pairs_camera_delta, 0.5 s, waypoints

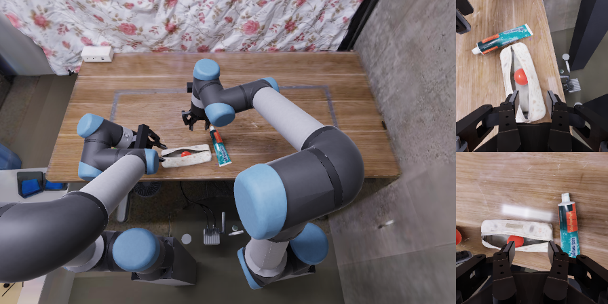R -110 -98 1012, -17 49 86, 97 -7 23, 46. L -252 5 1007, 56 29 77, -9 95 -29, 39. Camera 1016, 1 -47 -88

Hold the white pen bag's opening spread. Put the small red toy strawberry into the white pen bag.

done
